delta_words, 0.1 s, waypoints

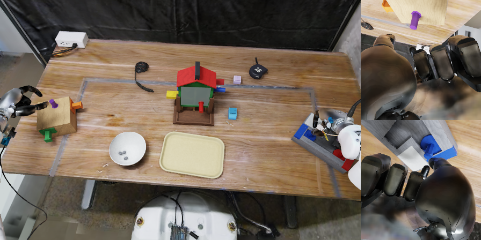R 493 808 451, -14 97 18, -53 8 -84, 6, tips 9 -150 237, 7 -162 236, 13 -139 144, 30 -147 140, 45 -146 122. L -496 733 526, 47 73 50, -70 -4 71, 35, tips -41 137 239, -41 180 239, -17 145 149, 0 151 138, 18 158 128. Camera 900, 0 86 52, 100 0 0

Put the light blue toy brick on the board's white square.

R left 13 down 2 away 3 tipaway 1 ccw 5 tipright 2 open 2t500500500l500500500 L right 1 away 1 tipaway 0 open 1t500500500i500499500l500500500
